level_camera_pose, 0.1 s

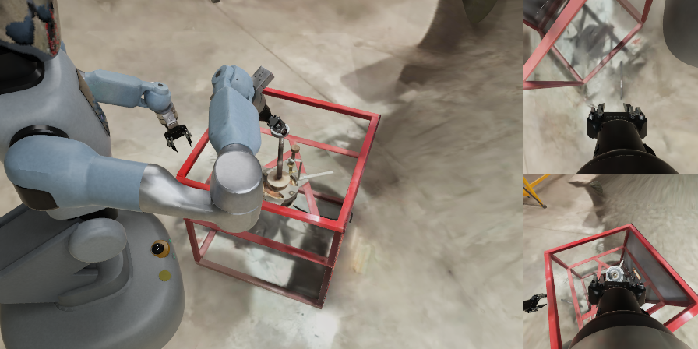R 53 850 917, 41 83 38, 67 1 -74, 50. L -324 1228 1206, 17 98 8, -87 19 -45, 57. Camera 1469, 0 76 65, 100 0 0
R513712479541583538567501426050 L419807551517598508413519455057

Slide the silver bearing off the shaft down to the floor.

R510712470542582539568500426017 L419805552517598508412519456058
